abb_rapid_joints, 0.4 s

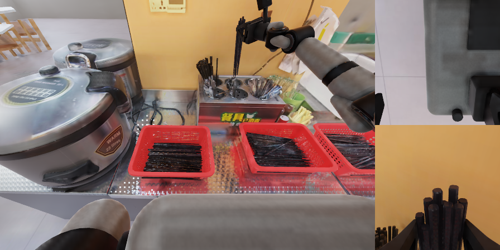R joints -54 34 -25 -77 46 15 -15, 764 -170 475, 88 46 -7, 47 -87 16, 36. L joints 55 19 1 -106 1 42 0, 99 193 -263, 10 0 -100, -1 -100 0, 89. Torso joints 680. Base. Camera 64 59 609, 70 0 -71, 0 -100 0
T_ROB_R: MoveAbsJ [-53.6,33.7,-25.0,-77.3,46.5,14.7,-14.7], vmax, fine, tool0;
T_ROB_R: g_MoveTo 36.3;
T_ROB_L: MoveAbsJ [55.5,19.2,1.3,-106.3,0.9,42.2,-0.2], vmax, fine, tool0;
T_ROB_L: g_MoveTo 89.0;
Set_torso [680.0];
Set_base [0.0,0.0,0.0];

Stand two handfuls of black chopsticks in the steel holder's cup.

T_ROB_R: MoveAbsJ [-49.0,31.8,-25.0,-73.5,45.5,11.0,-15.0], vmax, fine, tool0;
T_ROB_R: g_MoveTo 0.0;
T_ROB_L: g_MoveTo 88.8;
Set_base [-0.1,0.0,0.0];
